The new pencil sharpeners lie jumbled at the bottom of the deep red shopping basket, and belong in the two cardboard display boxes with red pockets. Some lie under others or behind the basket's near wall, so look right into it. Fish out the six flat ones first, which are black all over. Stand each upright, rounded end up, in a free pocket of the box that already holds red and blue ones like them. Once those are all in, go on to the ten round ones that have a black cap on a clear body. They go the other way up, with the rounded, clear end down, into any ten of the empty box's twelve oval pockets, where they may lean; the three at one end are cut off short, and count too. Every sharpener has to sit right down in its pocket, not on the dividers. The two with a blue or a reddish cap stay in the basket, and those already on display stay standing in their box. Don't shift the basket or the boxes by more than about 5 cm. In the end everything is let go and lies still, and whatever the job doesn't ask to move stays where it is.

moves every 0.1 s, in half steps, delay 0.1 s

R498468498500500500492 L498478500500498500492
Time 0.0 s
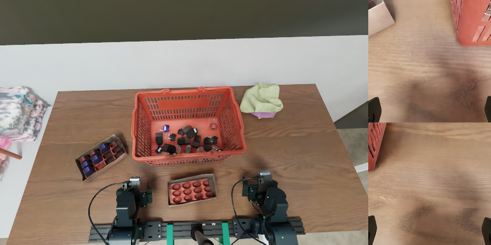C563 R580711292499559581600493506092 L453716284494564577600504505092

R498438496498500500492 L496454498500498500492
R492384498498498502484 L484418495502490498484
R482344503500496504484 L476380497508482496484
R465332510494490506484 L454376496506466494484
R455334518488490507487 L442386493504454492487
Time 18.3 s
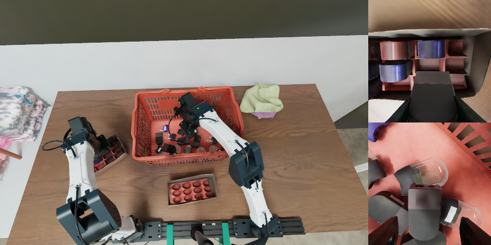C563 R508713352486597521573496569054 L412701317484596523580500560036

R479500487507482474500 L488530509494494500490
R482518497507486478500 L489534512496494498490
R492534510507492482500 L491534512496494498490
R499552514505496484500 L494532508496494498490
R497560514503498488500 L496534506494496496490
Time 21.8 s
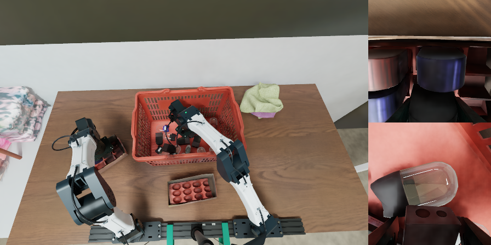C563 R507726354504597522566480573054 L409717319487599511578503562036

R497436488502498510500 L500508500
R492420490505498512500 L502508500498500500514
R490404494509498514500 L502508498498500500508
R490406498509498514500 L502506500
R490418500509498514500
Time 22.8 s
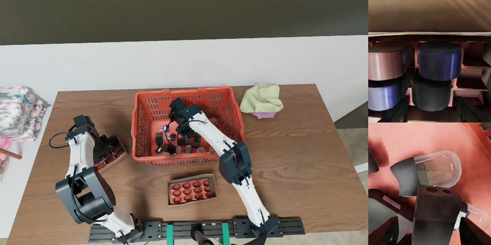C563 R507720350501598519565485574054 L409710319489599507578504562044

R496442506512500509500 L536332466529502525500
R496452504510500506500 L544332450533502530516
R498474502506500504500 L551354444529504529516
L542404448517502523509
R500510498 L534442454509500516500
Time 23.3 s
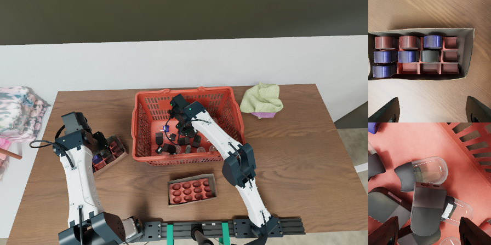C563 R506712351497597524566484573054 L416680313476593528579502561059

R502510498 L520478467500500510500
R500506500 L511496474496500506500
R500506500 L507504480494500504500
L509504482496500504500
L509504482
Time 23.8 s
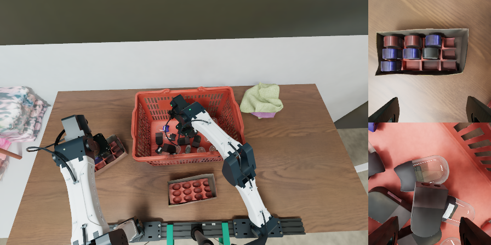C563 R507713351497597524566484574054 L418675310472591532579503562060

L509504484
L507498488
L504498492
L502500494
hold
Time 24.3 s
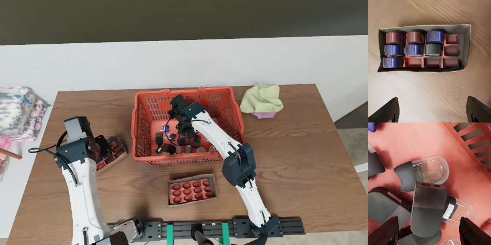C563 R507713351497597524566484574054 L419675308470591530579505562060

hold
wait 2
R497524512502502498500
R495546524504504496500
R499570522500504492500
R507590514495506486500
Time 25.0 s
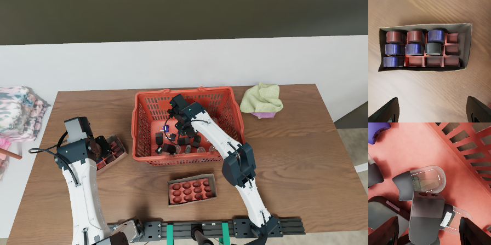C563 R505715354496596527566483573054 L419675307470591530579506562060

R512580509495504486500
R510558506496504490500
R508532506498504494500
R508526502498504494500
R508524502498504494500
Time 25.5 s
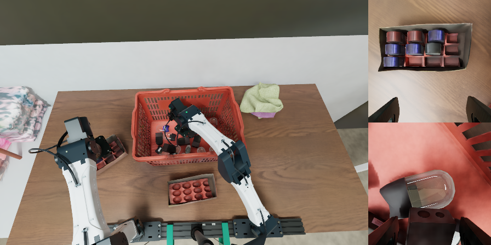C563 R505723355500597525566482573054 L419675307470591530579506562060

R508522502498504494500
R506522502498504494500
R506522502498504494500
R504516502500502496492
R502504502500502498492
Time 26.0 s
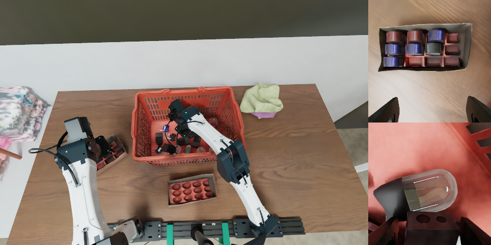C563 R506725355502597524566481573052 L419675307470591530579505562060

R502504502500502498484
R502504502500500500484
R502502500500500500484
R502504498498500500484
R502504498498500500492
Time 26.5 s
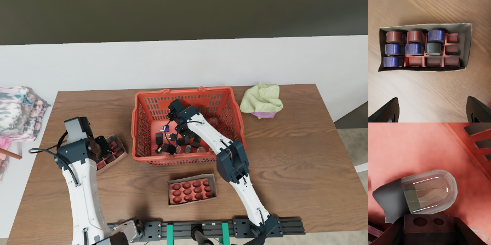C563 R506726355502597525567480572040 L419675307470591530579505562060

R502502498500500500492
R502502498500500500492
R502504498
R502504498
R502504498
R502504498
R502504498
R502504498
R502504498
R502502498498500500517
R502502498498500500517
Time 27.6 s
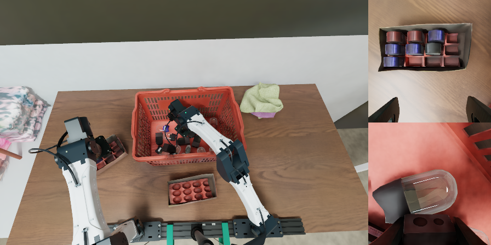C563 R506726356503597525567480572043 L419675307470591530579505562060

R502504496498500500511
R496506492
R494506490
R494506490
R495496488496498504500
R495486486494498504500
R495468480494496506500
R493448478496496510500
R489434475497496514500
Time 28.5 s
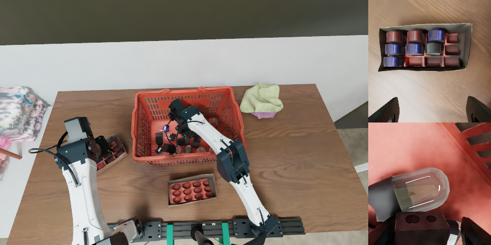C563 R508725355505597525567479571056 L419675307470591530579505562060

R487418479501496516500
R487410485503496516500
R486414491505496514500
R486430495505496512500
R486440499507496512500
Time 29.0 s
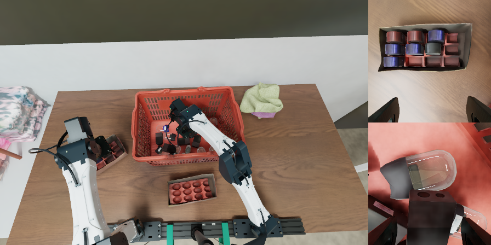C563 R508722352503598521566483573056 L419675307470591530579505562060

R486440501507496512500
R486440501508496510500
R486440501508498510500
R486440501507498512500
R486444503508498510500
R490458504506498508500
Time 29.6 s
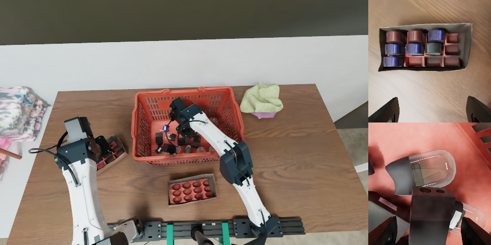C563 R507718352500598522567484573056 L419675307470591530579505562060

R492480502
hold
R500506498
R500506500
R500506500
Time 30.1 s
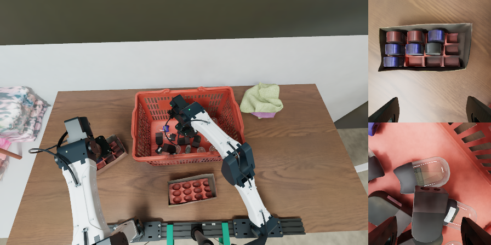C563 R506714352497597524567484573056 L419675307470591530579505562060

R500506502
R500506500
R500506500
R502508500
R502508500
R502508500
R502508500
R502508500
R502508500
R502508500
R502508500
R502508500
R504528504500498494500
R508548510501494488500
R508568510499496486500
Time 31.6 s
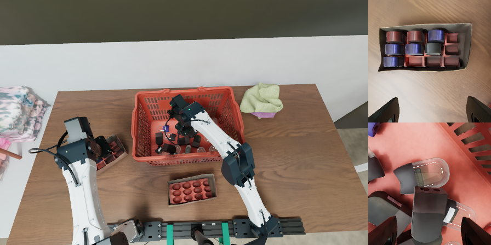C563 R506714352497597524566484573056 L419675307470591530579505562060

R512578511497498486500
R510566508497500488500
R510550504498500490500
R508528506500502494500
R506512506
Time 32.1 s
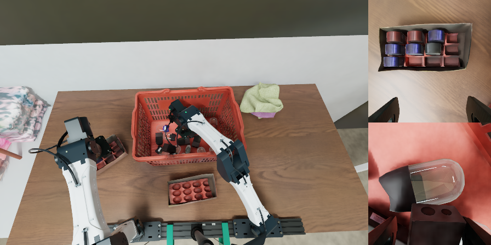C563 R507726353503598521564483575056 L419675307470591530579505562060

R506508506
R504508504
R504506504
R504506504
R504508504502502496492
R504506502502500498492
R502506502502500498484
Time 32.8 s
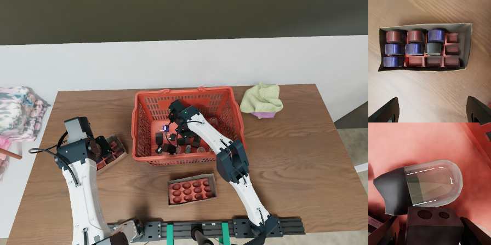C563 R507726354504598522564481575051 L419675307470591530579505562060

R502502498500500498484
R504502494498500498484
R502502496498500500484
R502502496498500500492
R502502494498500500492
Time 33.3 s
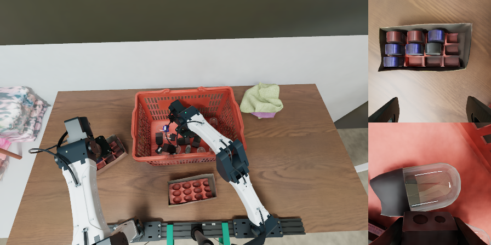C563 R507727354504597523564480574041 L419675307470591530579505562060

R502502496498500500492
R502502496
R502502496
R502502496
R502502496
R502502496
R500502496
R500502496
R500476492498502502490 L518478497504514508528
R499450488498504504490 L536458492507528516528
R489408479497516516490 L563432483515550529514
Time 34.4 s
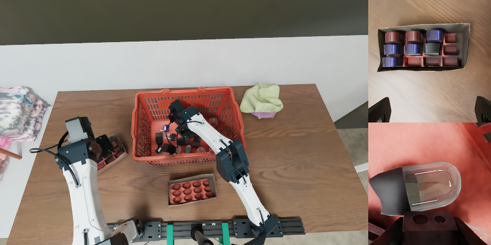C563 R508727353505598521564481575040 L421674308470590532581505559081

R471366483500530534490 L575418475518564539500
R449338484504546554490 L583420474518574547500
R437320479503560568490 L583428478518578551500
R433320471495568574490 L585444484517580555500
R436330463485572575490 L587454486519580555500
